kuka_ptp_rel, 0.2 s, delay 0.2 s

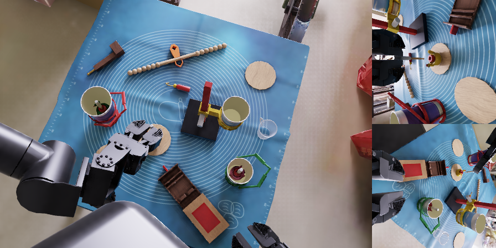R joints 2 -78 59 -138 -38 20 -14, 199 -127 129, 38 55 -75, 83 -56 0, 21. L joints -53 61 -117 -126 -102 18 -67, 324 187 122, 67 -1 -74, 3 100 1, 8. Camera 165 10 941, 25 12 -96, 43 -90 0

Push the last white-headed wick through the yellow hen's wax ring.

R: GRIP(22.3)
L: PTP_REL {A1 0.44, A2 -0.76, A3 -0.05, A4 0.66, A5 -0.29, A6 0.06, A7 -0.70}
L: GRIP(0.0)
